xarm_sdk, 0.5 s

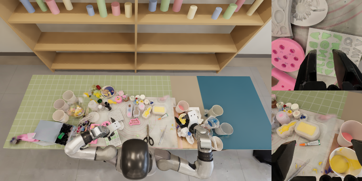R 232 -279 210, 73 31 -61, 35 -93 -5, 81. L 152 160 63, 13 -22 -97, -84 -54 0, 21. Camera -11 6 1024, 45 0 -89, 1 -100 1
right.set_servo_cartesian([232.4, -279.1, 209.7, -175.4, -52.1, 17.0])
right.set_gripper_position(850)
left.set_servo_cartesian([152.5, 160.1, 63.4, 179.7, -14.8, -57.6])
left.set_gripper_position(224)

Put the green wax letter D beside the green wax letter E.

right.set_servo_cartesian([232.4, -278.9, 209.8, -175.5, -52.1, 17.1])
left.set_servo_cartesian([148.5, 188.9, 53.7, 179.7, -14.7, -44.9])
left.set_gripper_position(226)
